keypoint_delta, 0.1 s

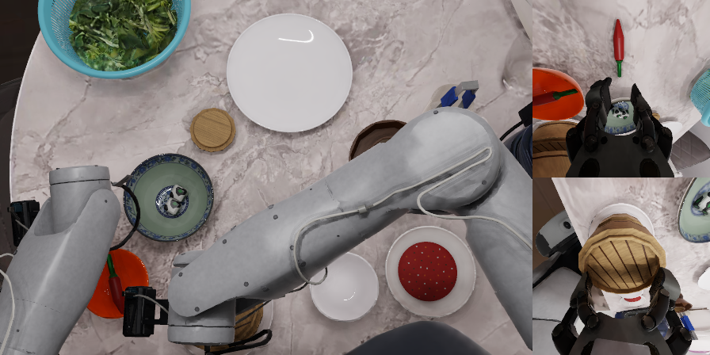R -75 1018 36, -2 100 1, 0 -1 100, 106. L -280 1082 196, -18 97 17, -12 -19 98, 31. Camera 1153, 0 98 22, 100 0 0

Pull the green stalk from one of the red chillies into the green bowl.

R498516496505501487502499516 L505522511482502487484496477
